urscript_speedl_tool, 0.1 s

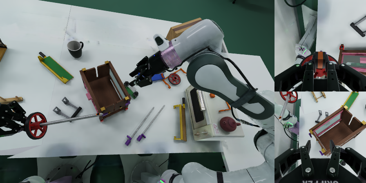R 74 504 301, -62 77 -14, 5 22 97, 52. L -298 587 106, 59 79 -18, -11 30 95, 23. Camera 868, 17 89 43, 98 -19 0

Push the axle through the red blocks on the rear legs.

speedl(in_tool([-0.028, -0.019, 0.084, 0.01, -0.28, -0.36]), a=5) # right
rq_move(101) # right
speedl(in_tool([0.131, 0.007, 0.066, 0.19, 0.08, -0.32]), a=5) # left
rq_move(254) # left
